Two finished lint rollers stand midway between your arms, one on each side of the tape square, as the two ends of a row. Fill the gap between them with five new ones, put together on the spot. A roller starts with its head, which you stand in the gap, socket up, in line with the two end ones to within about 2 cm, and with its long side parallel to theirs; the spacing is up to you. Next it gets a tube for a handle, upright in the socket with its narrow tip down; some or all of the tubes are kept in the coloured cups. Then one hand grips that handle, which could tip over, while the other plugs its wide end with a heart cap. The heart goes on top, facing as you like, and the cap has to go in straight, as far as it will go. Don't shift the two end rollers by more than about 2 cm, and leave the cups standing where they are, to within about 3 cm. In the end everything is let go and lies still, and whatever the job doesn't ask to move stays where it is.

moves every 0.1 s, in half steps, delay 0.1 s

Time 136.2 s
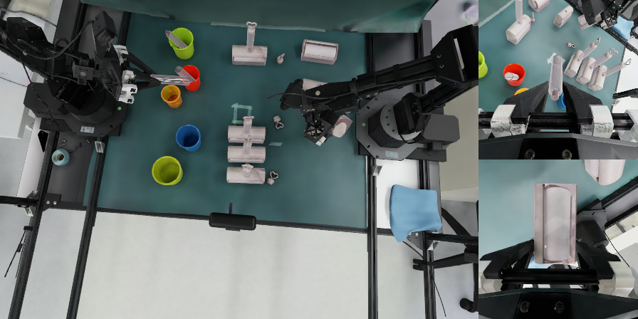C579 R576699313560580498551464578060 L455664330585552509529468410020

R511500491462510477490 L514490503526526472490
R511500491460510479490 L508490501528524472490
R509500489458510481490 L504490500528524472490
R503498490457512485490 L502492494528524474490
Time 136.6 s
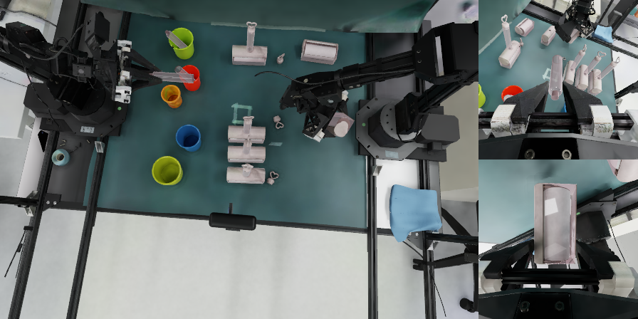C579 R578700312570568477551476583060 L457662330594535502510479403020

R501496490457514487490 L500490494528520472490
R499492492457514489490 L495492492528518474490
R497492492457516491490 L491492491530518474490
R497492492469512494490 L493498492521512482490
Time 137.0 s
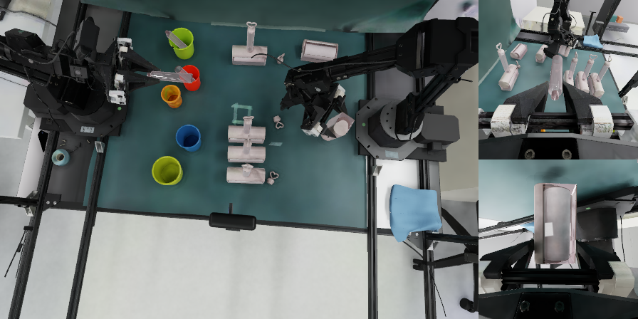C579 R578700311571554456556493582060 L456660329598518495496494400020

R498494494486506497490 L498502496511506491490
R500494494494502498490 L502504500
R500492494 L502504500
R500494494 L502506502
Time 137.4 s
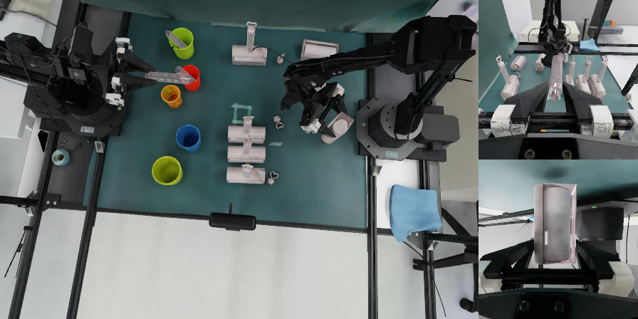C579 R578700311571551451559497581060 L455660329599514493493500400020

R500494496 L502506502
R500496498 L502504502
R500496498 L502504500
L502504500
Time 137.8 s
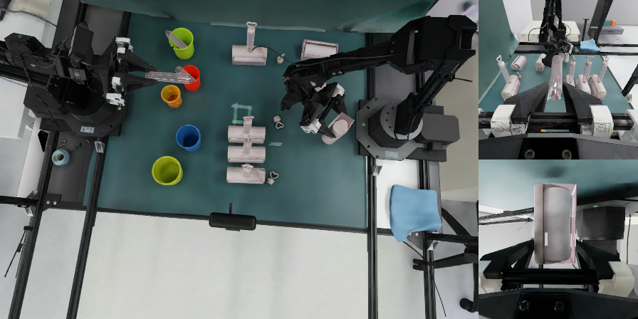C579 R578700310571550450559498581060 L455660329599514493493499400020

hold
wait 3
R500508500
R500516500
R500522498
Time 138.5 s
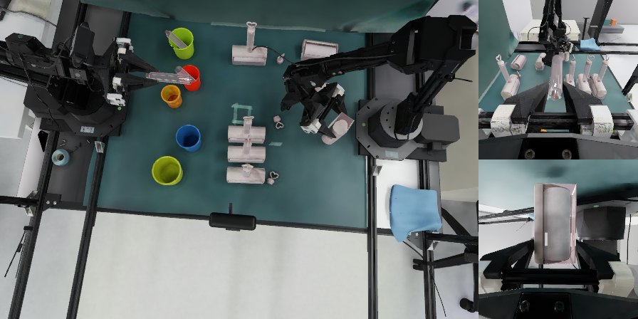C579 R578700310570551450559498581060 L456660329599514493493500400020

R504524500
R506524500
R508522497
R508522497
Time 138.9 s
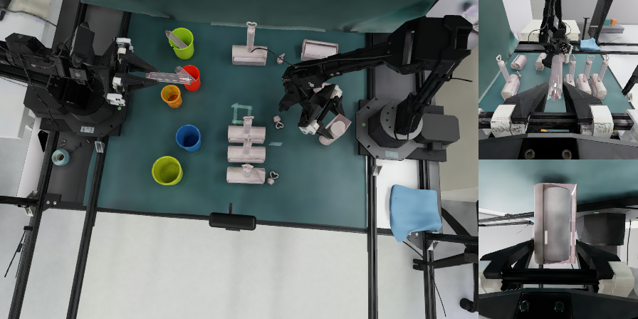C579 R577703310570552450559499581060 L456660329599514493493500400020

R508518499
R510512497
R510508499
R510506499
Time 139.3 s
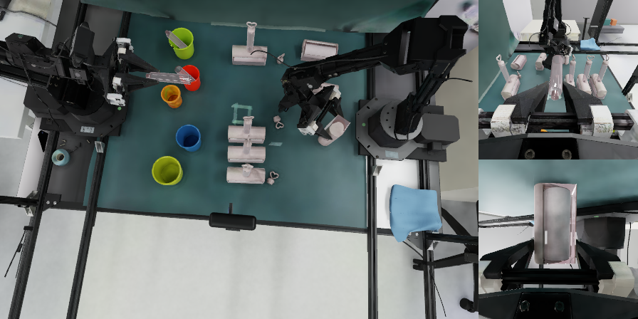C579 R577705310569552450559499581060 L456660329599514493493500400020

R510506499
R508506497
R506504498
R504504500
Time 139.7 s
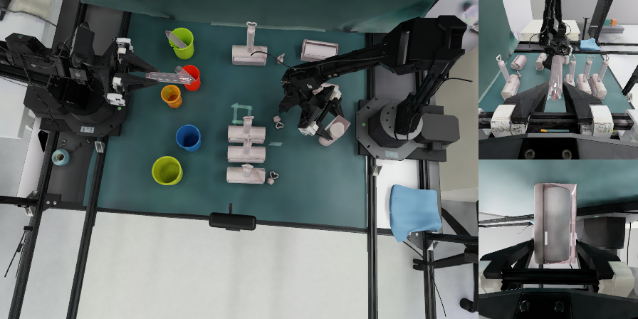C579 R577705310570551450559499581060 L456660329599514493493500400019

R504504500
hold
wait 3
R500502500500498500514
R500502500498498500506
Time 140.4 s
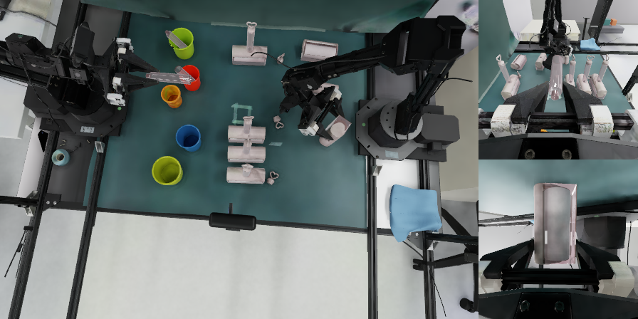C579 R578705310571550450559498581060 L456660329599514493493500400019

R500502500500500500505
hold
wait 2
R486490505
R475482514
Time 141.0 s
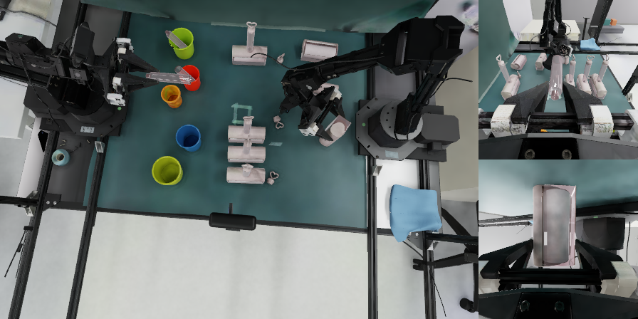C579 R578705310571549450558498581065 L456660329599514493493500400019

R462474523
R452470532
R466452529500494502500
R480434522500488502500
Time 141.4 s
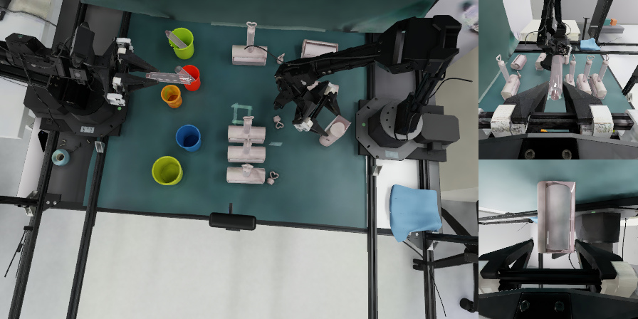C579 R572700314572549451557498582065 L456660329599514493493500400019

R509406507500476504500
R530384498503468508500
R533402491503460510500
R527428490503458510500
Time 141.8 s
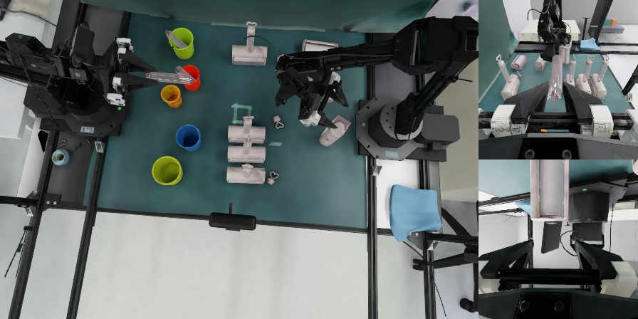C579 R576684314579550464542498591065 L456660329599514493493500400019

R511470491503456508500
R497498492503456508500
R487514491502456506500
R485518491502454506500
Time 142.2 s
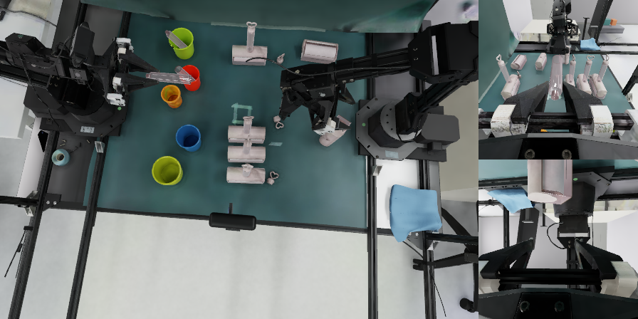C579 R578682312584552487517498599065 L456660329599514493493500400019

R483520489502454506500
R481520489500454504500
R481520489500454504500
R481518487502454504500
